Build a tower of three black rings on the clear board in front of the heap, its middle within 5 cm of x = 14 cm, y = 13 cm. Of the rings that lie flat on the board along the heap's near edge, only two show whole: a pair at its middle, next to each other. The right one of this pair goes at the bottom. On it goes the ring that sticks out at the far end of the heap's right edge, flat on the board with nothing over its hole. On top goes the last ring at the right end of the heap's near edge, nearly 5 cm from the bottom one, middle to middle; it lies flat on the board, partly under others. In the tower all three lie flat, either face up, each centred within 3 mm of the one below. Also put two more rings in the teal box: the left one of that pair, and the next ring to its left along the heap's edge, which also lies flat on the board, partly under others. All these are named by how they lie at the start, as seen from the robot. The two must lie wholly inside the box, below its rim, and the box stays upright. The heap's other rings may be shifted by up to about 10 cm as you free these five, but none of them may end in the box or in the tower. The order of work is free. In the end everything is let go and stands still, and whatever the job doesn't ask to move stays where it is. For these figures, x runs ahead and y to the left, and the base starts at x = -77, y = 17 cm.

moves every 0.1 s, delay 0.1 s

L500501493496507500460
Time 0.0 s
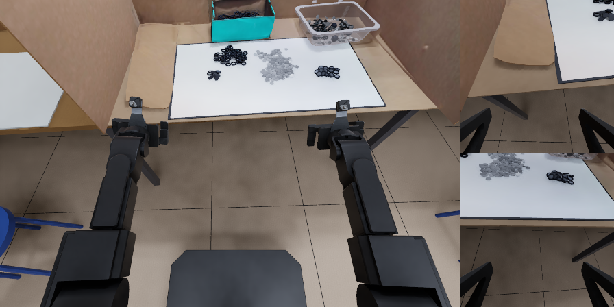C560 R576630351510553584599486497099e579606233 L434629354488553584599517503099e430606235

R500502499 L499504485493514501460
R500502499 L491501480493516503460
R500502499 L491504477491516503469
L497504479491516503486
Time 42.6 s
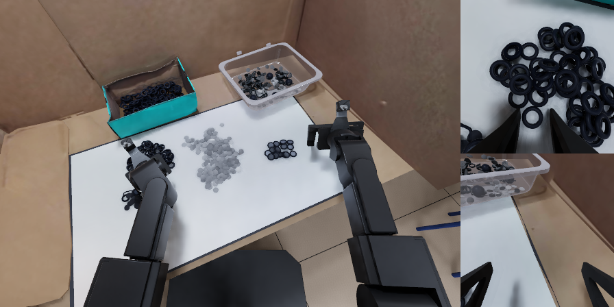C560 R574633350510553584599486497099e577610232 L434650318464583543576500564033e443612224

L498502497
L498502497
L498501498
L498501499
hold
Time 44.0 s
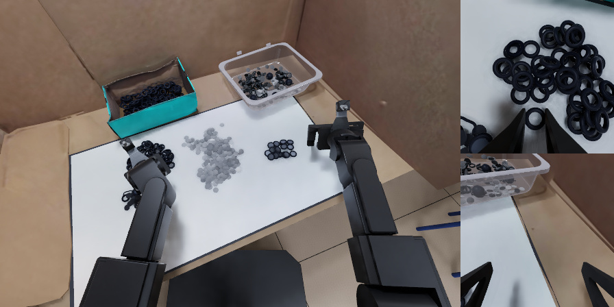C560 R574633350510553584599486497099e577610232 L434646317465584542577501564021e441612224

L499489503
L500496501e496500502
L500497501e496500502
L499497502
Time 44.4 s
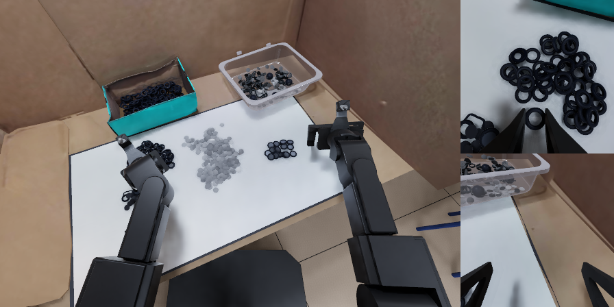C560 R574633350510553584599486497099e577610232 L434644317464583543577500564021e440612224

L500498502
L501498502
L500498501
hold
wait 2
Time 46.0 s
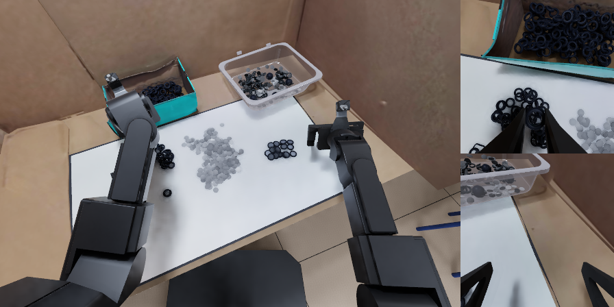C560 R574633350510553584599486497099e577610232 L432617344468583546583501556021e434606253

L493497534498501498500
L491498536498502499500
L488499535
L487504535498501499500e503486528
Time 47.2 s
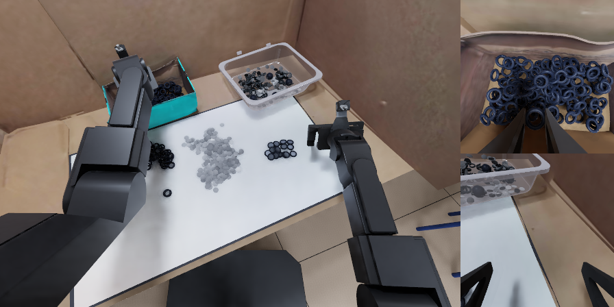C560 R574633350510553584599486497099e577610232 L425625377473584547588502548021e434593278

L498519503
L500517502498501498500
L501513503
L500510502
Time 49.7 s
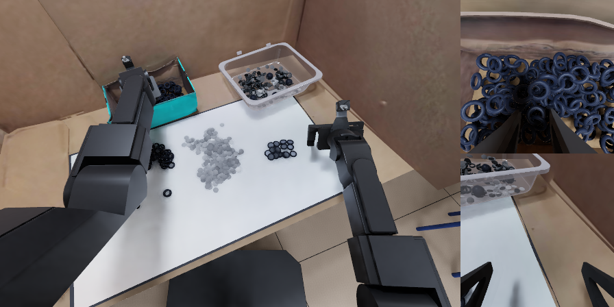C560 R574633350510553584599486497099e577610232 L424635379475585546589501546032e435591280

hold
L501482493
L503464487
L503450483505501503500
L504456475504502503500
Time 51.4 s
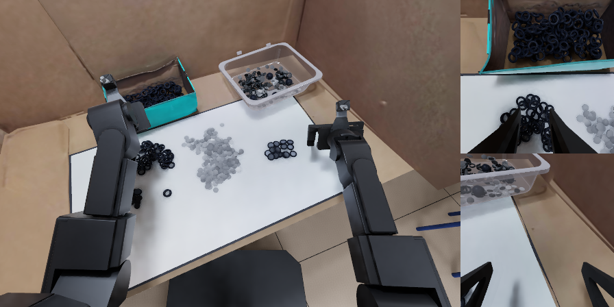C560 R574633350510553584599486497099e577610232 L430618339479580557593498537032e428608241

L498518467501504502500
L496519470503504503500
L495521470501503503500
L493525470500503502500
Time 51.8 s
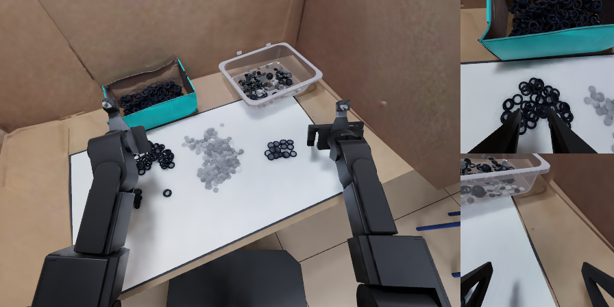C560 R574633350510553584599486497099e577610232 L431625329481577561595499531032e427609226

L493522475502503502500
L490523474501502503500
L494516481
L494515487
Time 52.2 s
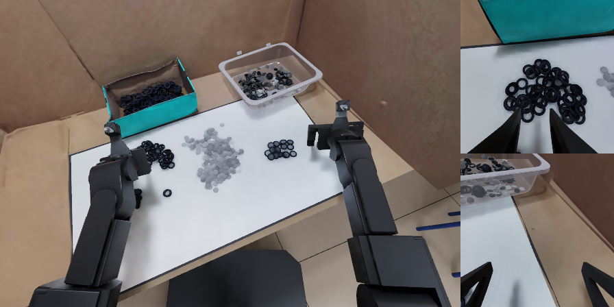C560 R574633350510553584599486497099e577610232 L430634319483575564596499528032e425608214

L494514491500501502500
L495519488
L495520486497501501500
L495515490
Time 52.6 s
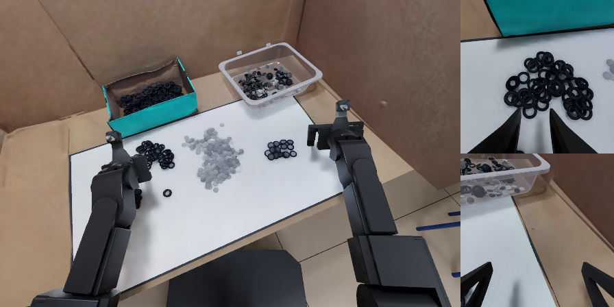C560 R574633350510553584599486497099e577610232 L430637318483574566596498526032e425608211

L494512491
L494512491499501502500
L495513490
L494513490
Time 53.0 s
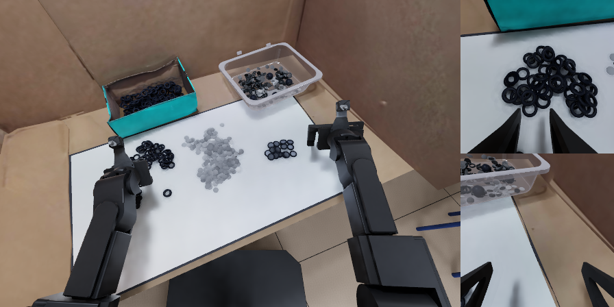C560 R574633350510553584599486497099e577610232 L429641317484573566597499525032e425607209

L495510492
L495507493
L496506494
L496505494
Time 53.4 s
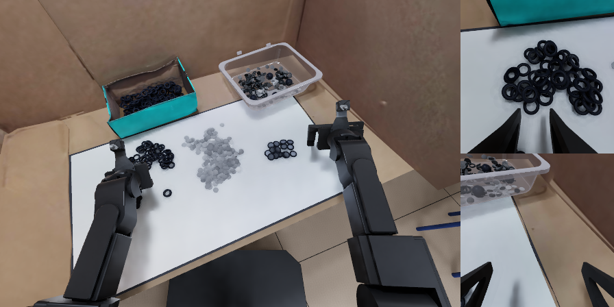C560 R574633350510553584599486497099e577610232 L429642317484573566597499525032e425607208

L496505494
L496504494
L496504494
L496503495
L497502498
hold
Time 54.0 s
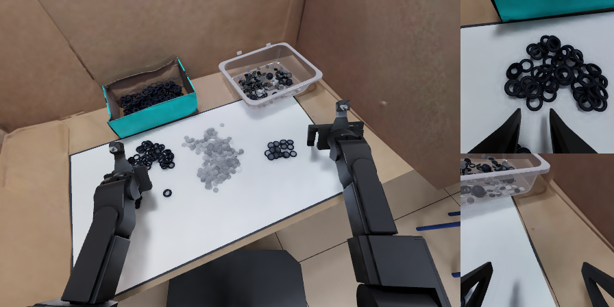C560 R574633350510553584599486497099e577610232 L428643315483574565597500525032e425607208

hold
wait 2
L501505504
L502510508
L503509507
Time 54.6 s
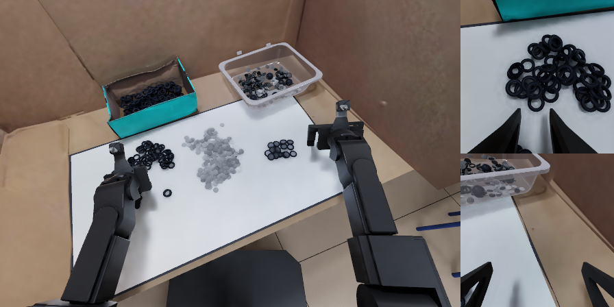C560 R574633350510553584599486497099e577610232 L428645315482574565597501525032e424607208

L505505508
L506502510
L505502511
L505502510
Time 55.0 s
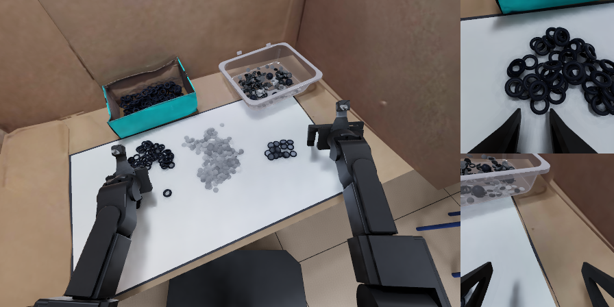C560 R574633350510553584599486497099e577610232 L427648316482575564597502526032e424607209

L505501510
L505500510
L505499510
L505498510
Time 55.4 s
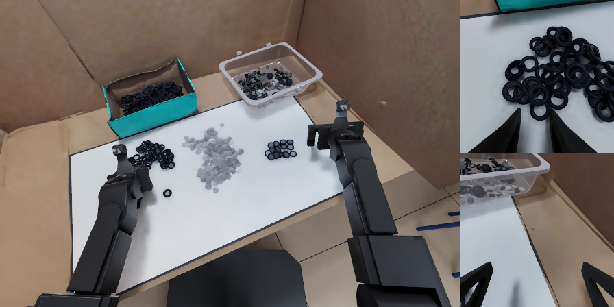C560 R574633350510553584599486497099e577610232 L426650317482575564597502526032e424607210

L505498510
L506498508
L506499506
L507501504
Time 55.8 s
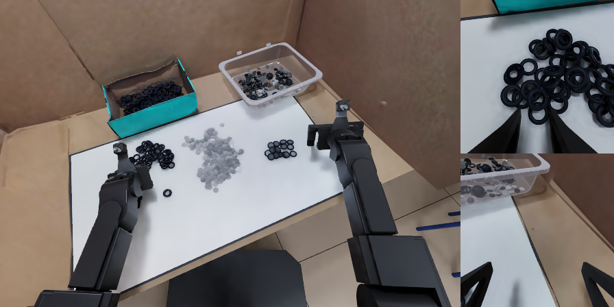C560 R574633350510553584599486497099e577610232 L426650318482575564597501526032e424607211

L507501504
L507500503
L506500503
L506500504
L506500503
L506500503
L504500503
L504500503
L504500503
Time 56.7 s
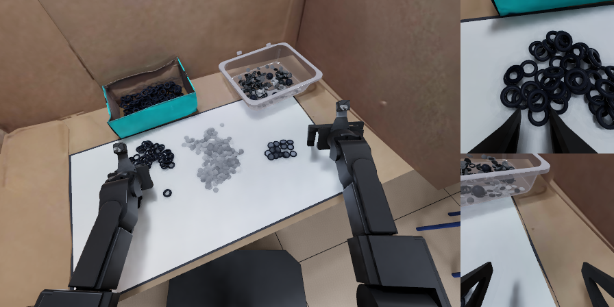C560 R574633350510553584599486497099e577610232 L426650319482574565597501526032e424607211

L504500501
L503500500
L503500500
hold
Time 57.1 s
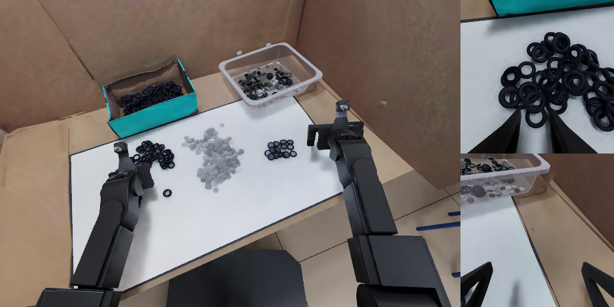C560 R574633350510553584599486497099e577610232 L427650319482574565597501526032e425608212

hold
hold
hold
hold
L500500500500500500487
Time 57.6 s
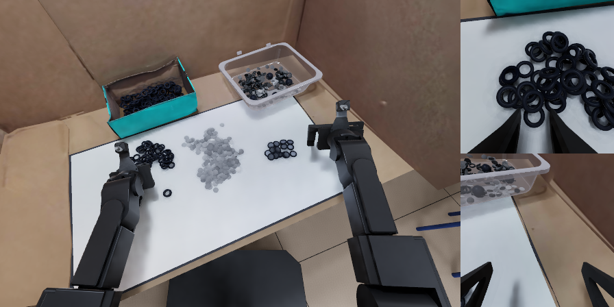C560 R574633350510553584599486497099e577610232 L427650319482574565597501526032e425608212

L500500500500500500487
L501499495500500500492
L502498491
L503497487
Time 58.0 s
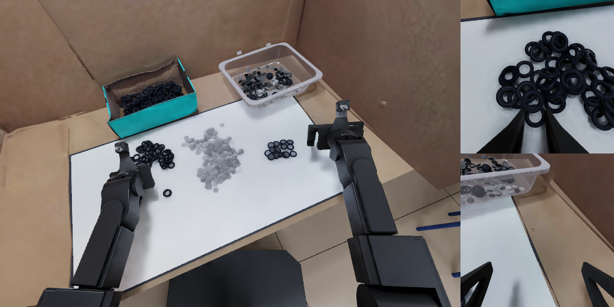C560 R574633350510553584599486497099e577610232 L427649319483574565597500525023e425608211

L504498483
L502488487500500500506
L501475493
L498476499
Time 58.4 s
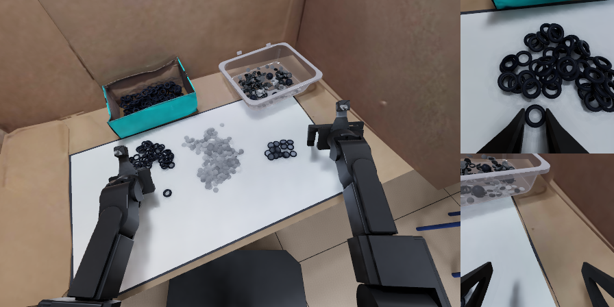C560 R574633350510553584599486497099e577610232 L430645315484575564597499525023e426607208

L496488500
L495499497
L494501496
L494501496
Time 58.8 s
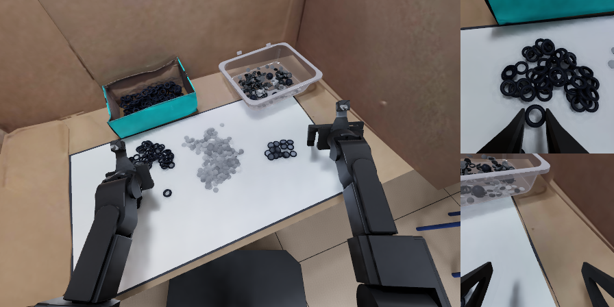C560 R574633350510553584599486497099e577610232 L430642316484573566597498525023e426607208

L494501496
L495502496
L495501498
L496500499
L497500500
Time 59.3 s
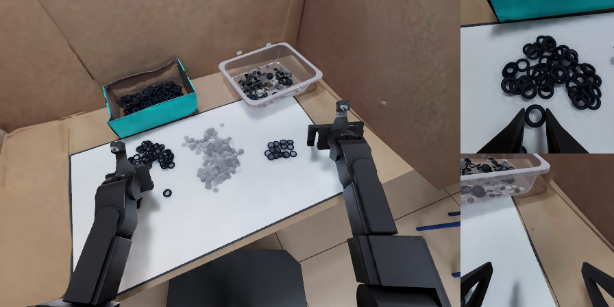C560 R574633350510553584599486497099e577610232 L430642315484574566597499525023e425607207

hold
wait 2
L499483513498498500500
L499466525497497499500
L501447545502497499500
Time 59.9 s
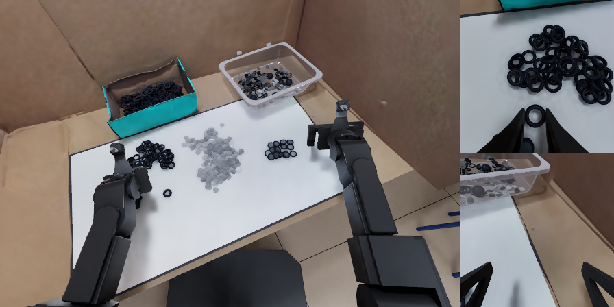C560 R574633350510553584599486497099e577610232 L428641315482580558596501528023e425607212

L499440550504497500500
L501451548502498498500
L499460547501498499500
L497470547501497499500
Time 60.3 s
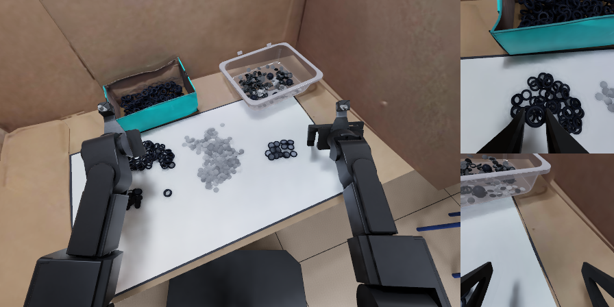C560 R574633350510553584599486497099e577610232 L427622332480579558594500533023e424608231

L496482542499498499500
L497491536497498499500
L496494537497498499500
L495494540498498499500
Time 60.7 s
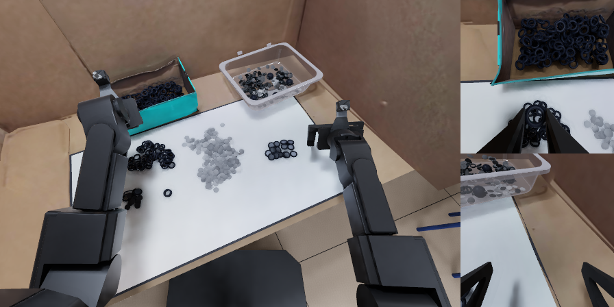C560 R574633350510553584599486497099e577610232 L425617345478580556593500536023e424605246

L496496539498498499500
L497501538498498499500
L498505539497498498500
L499507538497498498500
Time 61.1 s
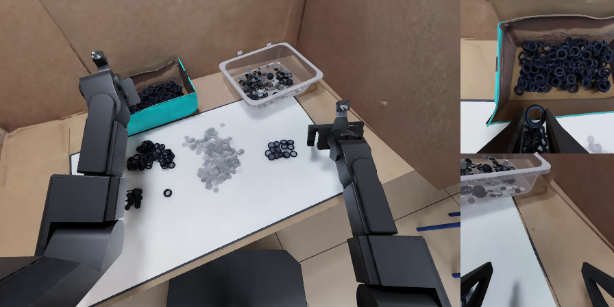C560 R574633350510553584599486497099e577610232 L419616360475582552591501541023e425600261

L501515534497498498500
L505525528497499497500
L506530523496499495500
L507520514497500496500
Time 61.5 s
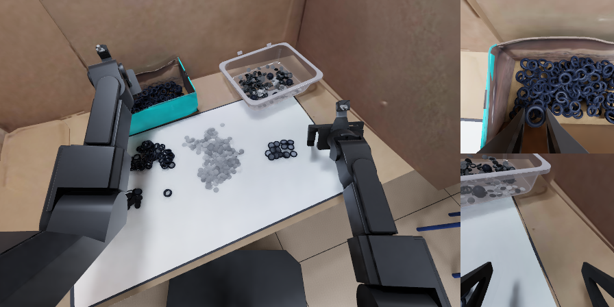C560 R574633350510553584599486497099e577610232 L416621370473582550590503544023e426596270

L508515510498500496500
L508513509500499497500
L508516508499499496500
L510513508499500496500
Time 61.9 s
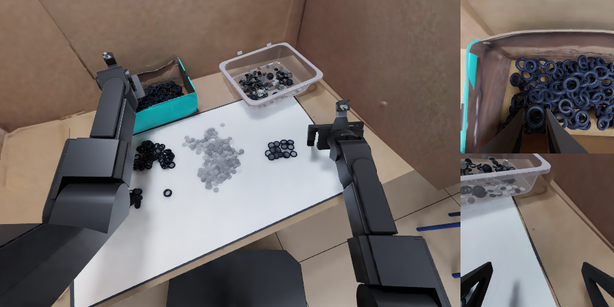C560 R574633350510553584599486497099e577610232 L415628373473584547589504545023e427594273

L509509508499499496500
L509505508500500496500
L511504508501500496500
L509505507501500497500
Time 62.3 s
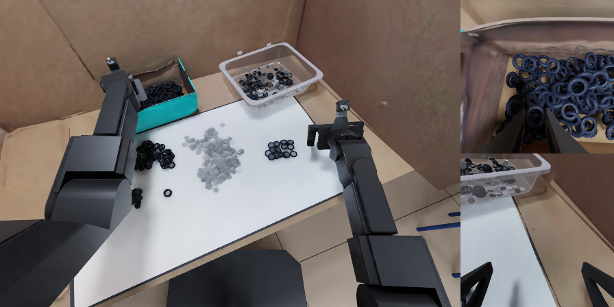C560 R574633350510553584599486497099e577610232 L415633374473585546589504546023e428593274

L510506507500500497500
L511504508500500496500
L511500508501500496500
L511497507501500497500
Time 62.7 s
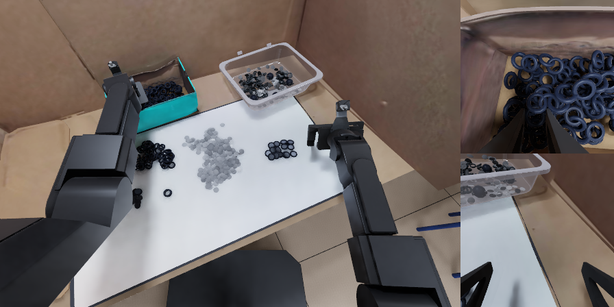C560 R574633350510553584599486497099e577610232 L414635374473585545588504547023e428593275

L511497506501500497500
L512497507501501497500
L512497507501501497500
L508497505
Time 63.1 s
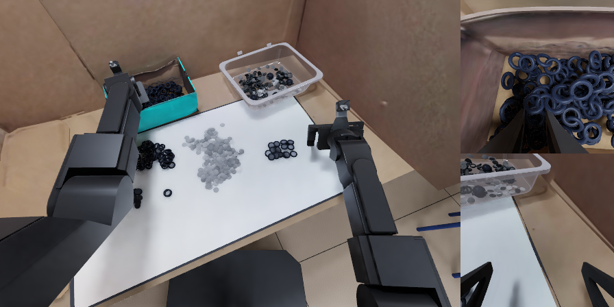C560 R574633350510553584599486497099e577610232 L415635375474585545589503546023e428593276

L503498502
hold
hold
hold
L500500500500500500514
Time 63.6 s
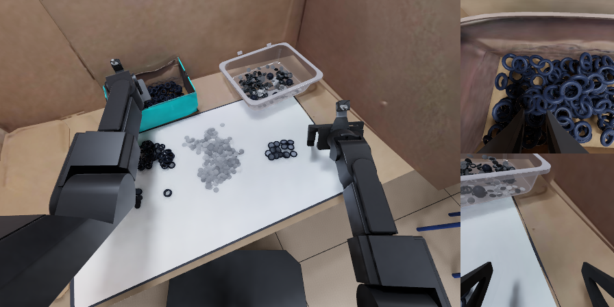C560 R574633350510553584599486497099e577610232 L417635376475585546589501546023e429593276

L501500500500500500511
L501500500500500500507
hold
hold
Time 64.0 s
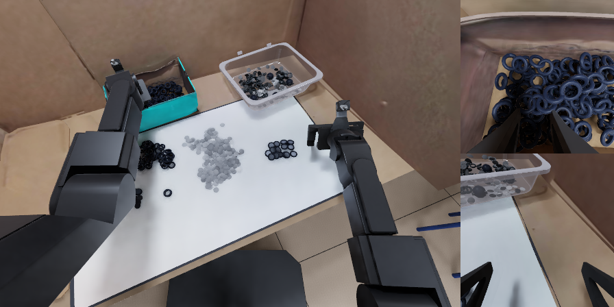C560 R574633350510553584599486497099e577610232 L417635376475585546589501546033e429593276

hold
L503482494
L505464487
L510450485505500503500
L514457477504499504500
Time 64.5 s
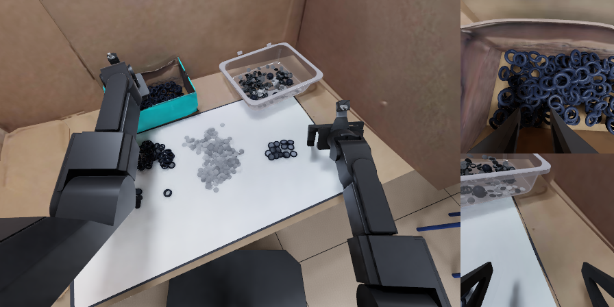C560 R574633350510553584599486497099e577610232 L420623372477586545588499548033e430594274

L519475471504498504500
L521485470505496505500
L523494472503497504500
L525499473503497503500
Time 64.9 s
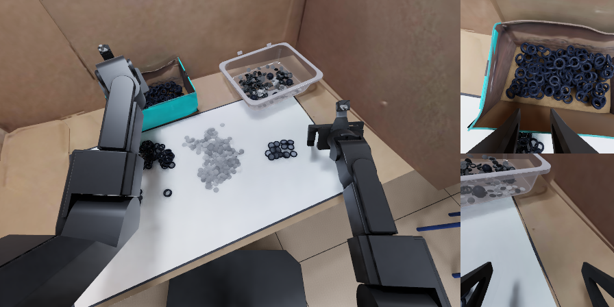C560 R574633350510553584599486497099e577610232 L424616362470584546584500554033e432599268

L522499470504495505500
L523502471503496503500
L525506470503497503500
L522505470504495504500e527515472
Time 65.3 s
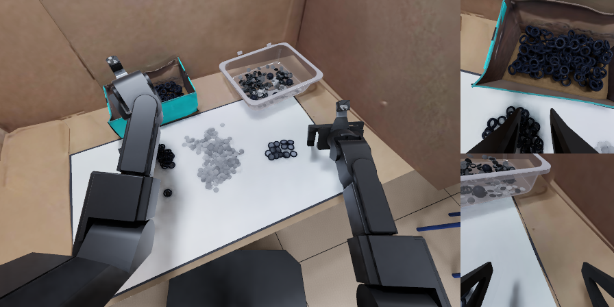C560 R574633350510553584599486497099e577610232 L432615352463580547579501561033e439604260

L522507472503496503500e527513473
L524514471502496501500
L518514471503494504500
L519515473502495504500
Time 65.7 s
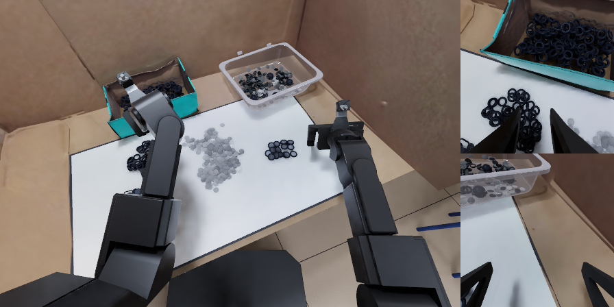C560 R574633350510553584599486497099e577610232 L439618342455576548574501568033e449609251

L523520475501497503500
L520522476502496504500
L517524476501496504500e502504483
L519530476500496503500e498503487
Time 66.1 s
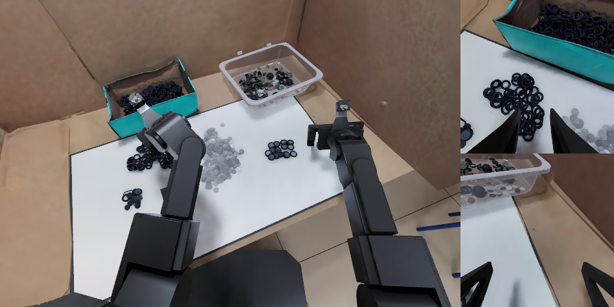C560 R574633350510553584599486497099e577610232 L445624333449572547567499574033e456611243

L515528481501497505500
L509530480499496505500
L509523485498499502500e497501493
L512519489498501501500e495501497
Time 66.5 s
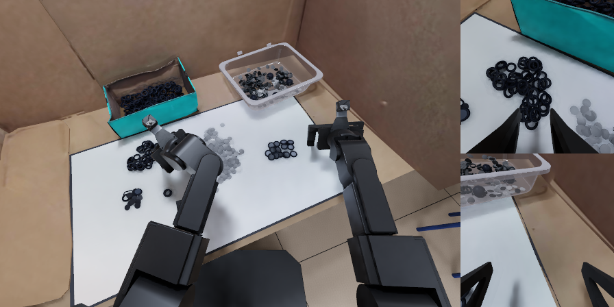C560 R574633350510553584599486497099e577610232 L450633326443569545560499580033e457612239

L505516493500501503500
L499518492499500503500
L500517490498500503500
L501515490
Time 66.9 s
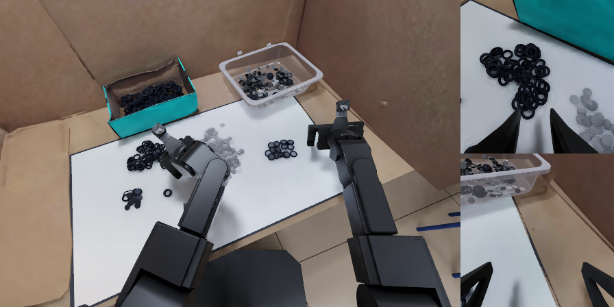C560 R574633350510553584599486497099e577610232 L452637325441567545560498580033e458612239

L502514491
L503513492499500501500
L504513492
L504513491
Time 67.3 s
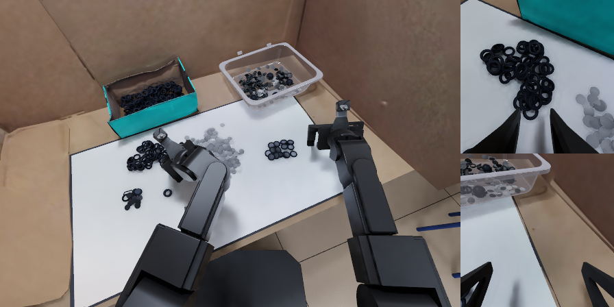C560 R574633350510553584599486497099e577610232 L452640325440566546559498580033e458612238

L503511492
L501508492
L501507494
L501506494
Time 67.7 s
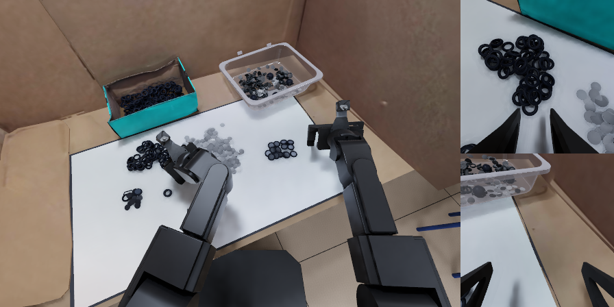C560 R574633350510553584599486497099e577610232 L453642324440566546560498580033e459612237

L500506493
L500506494
L500505495
L500502498
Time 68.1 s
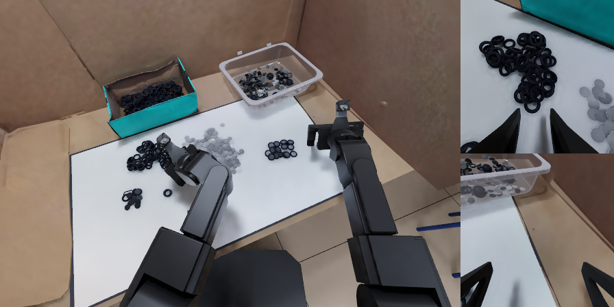C560 R574633350510553584599486497099e577610232 L453643323440567545560500580033e459612237

hold
hold
L495505501500500501500
L491510501
L490511500
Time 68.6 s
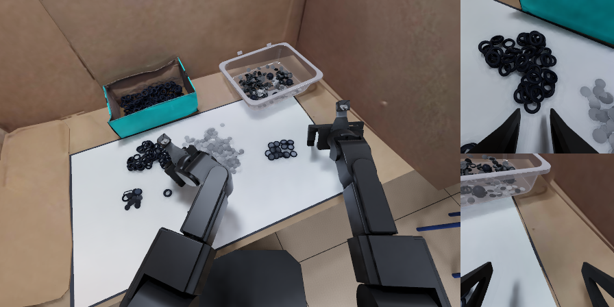C560 R574633350510553584599486497099e577610232 L453644323440566545560499580033e459612236

L490507501
L492506503
L492505504
L492503505
